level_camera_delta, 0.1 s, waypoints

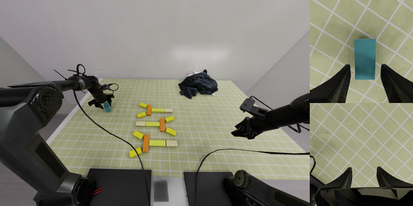R 394 387 188, -16 97 18, 76 1 65, 45. L -334 453 398, -8 98 16, 86 -1 51, 44. Camera 504, 1 73 68, 100 -1 0

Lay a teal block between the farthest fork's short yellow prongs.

R500500500500500500501 L501503497498500500501
